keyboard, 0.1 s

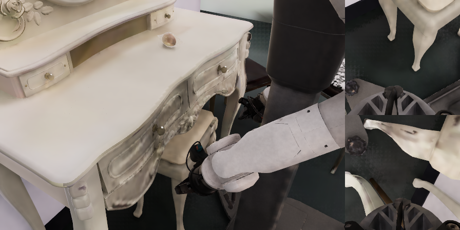R 286 745 978, -46 81 36, -86 -51 6, 0. L 51 647 526, -27 85 46, 89 3 46, 0. Camera 1174, 0 60 80, 100 0 0

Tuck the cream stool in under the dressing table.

R> a13 f4 w4 i4 q3 l1
